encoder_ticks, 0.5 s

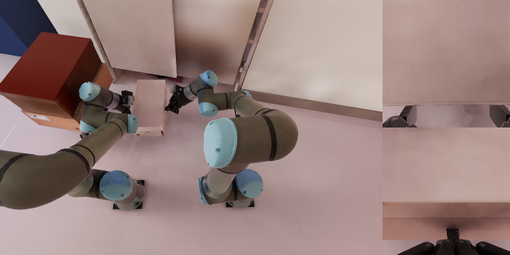R joints 96 -86 126 -136 -49 99, 409 86 147, 1 67 -74, 100 -1 0, 0. L joints 81 -101 141 -153 -108 -98, 410 252 141, 31 -37 -87, -94 1 -34, 88. Camera -189 -9 1041, 48 -3 -88, -2 -100 2
3142,1069,3487,499,1493,3177,0,2969,896,3651,306,815,932,88

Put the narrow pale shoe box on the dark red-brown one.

3182,1004,3399,612,1488,3236,0,3022,814,3542,517,785,994,88
